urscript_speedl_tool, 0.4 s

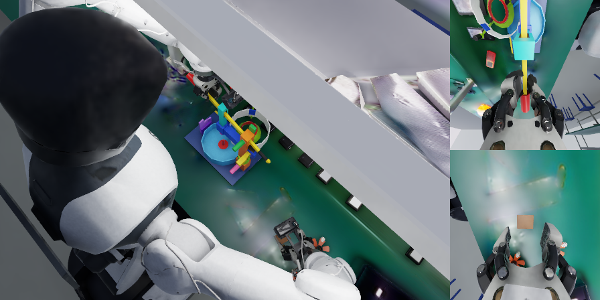R 210 1051 72, -27 84 47, 87 0 50, 66. L -50 817 483, 1 100 -2, -72 0 -69, 8. Camera 1131, 0 94 35, 100 0 0

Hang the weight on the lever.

speedl(in_tool([-0.024, -0.002, 0.017, -0.02, -0.05, 0.02]), a=5) # right
rq_move(114) # right
speedl(in_tool([0.000, 0.000, 0.000, 0.00, 0.00, 0.00]), a=5) # left
rq_move(255) # left
